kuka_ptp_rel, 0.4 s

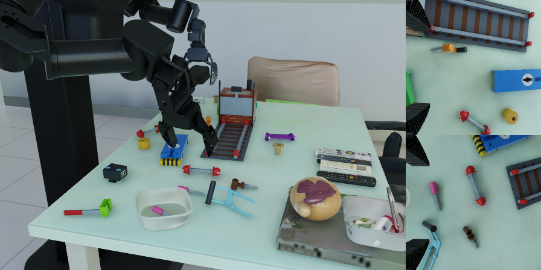R joints -9 -55 29 -119 4 48 60, 362 -234 139, 9 37 -93, 97 -25 -1, 105. L joints 49 49 20 -139 -20 30 -71, 206 306 168, 5 -32 -95, -99 -16 0, 105. Camera 648 -1114 556, -26 89 -37, 96 28 0

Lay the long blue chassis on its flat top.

L: PTP_REL {A1 -1.17, A2 -0.03, A3 -2.72, A4 -0.69, A5 -0.68, A6 2.00, A7 0.86}
